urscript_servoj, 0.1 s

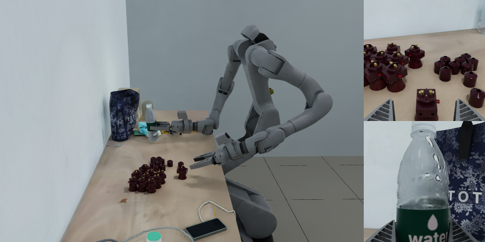R joints -69 -45 -66 -89 20 43 -59, 508 -196 103, 100 -1 5, -1 -100 0, 60. L joints 132 8 -27 -129 -14 3 -35, 324 288 90, 84 -33 -43, -37 -93 0, 71. Camera 552 1782 853, -10 -93 -34, -99 11 0
servoj([-1.2094, -0.7924, -1.1519, -1.5500, 0.3441, 0.7477, -1.0357]) # right
rq_move(127) # right
servoj([2.3102, 0.1312, -0.4719, -2.2588, -0.2368, 0.0549, -0.6155]) # left
rq_move(105) # left

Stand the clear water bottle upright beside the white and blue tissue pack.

servoj([-1.2100, -0.7926, -1.1544, -1.5488, 0.3426, 0.7454, -1.0327]) # right
rq_move(165) # right
rq_move(106) # left
